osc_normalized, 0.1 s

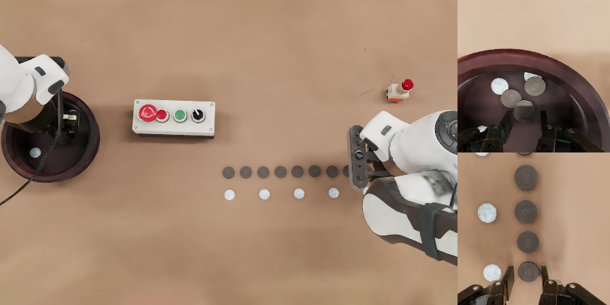R 396 -448 19, 0 0 -100, 100 3 0, 37. L 462 241 53, -9 -2 -100, 3 -100 2, 38. Camera 267 -113 892, 18 -2 -98, 2 -100 2

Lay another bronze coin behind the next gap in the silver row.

[0.000, 0.000, 0.000, 0.000, 0.000, 0.000, 0.14, 0.000, -0.002, -0.012, -0.002, -0.002, -0.006, 0.13]
